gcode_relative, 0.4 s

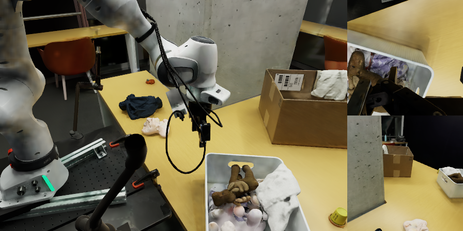R 504 -179 271, 1 -2 -100, 29 96 -2, 89. Camera 116 -721 803, 39 74 -55, 88 -47 0

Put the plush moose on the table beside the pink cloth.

G91 G1 X0.1 Y-46.0 Z-0.2 A0.4 B0.0 C-2.3 S88.8
